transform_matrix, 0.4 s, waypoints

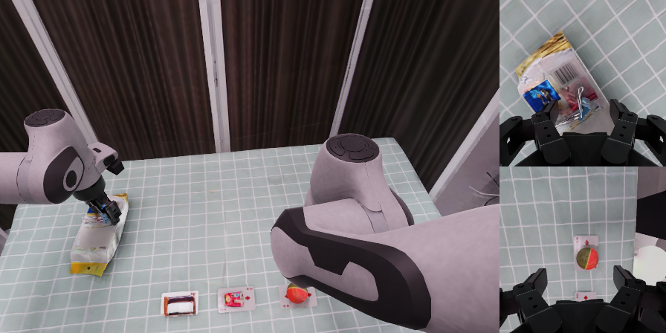R 318 -177 160, 0 2 -100, -100 -4 0, 76. L 510 323 72, 0 -1 -100, -57 -82 1, 62. Camera 9 -36 809, 66 -2 -75, -4 -100 -1
right matrix: 0.043 -0.999 -0.001 0.318 -0.999 -0.043 0.021 -0.177 -0.021 0.000 -1.000 0.160; gripper: 0.076
left matrix: 0.819 -0.574 0.001 0.510 -0.574 -0.819 -0.012 0.323 0.008 0.009 -1.000 0.072; gripper: 0.062

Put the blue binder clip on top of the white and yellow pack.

right matrix: 0.043 -0.999 -0.003 0.318 -0.999 -0.043 0.015 -0.176 -0.015 0.002 -1.000 0.160
left matrix: 0.822 -0.570 -0.003 0.508 -0.570 -0.822 -0.015 0.323 0.007 0.014 -1.000 0.111; gripper: 0.063
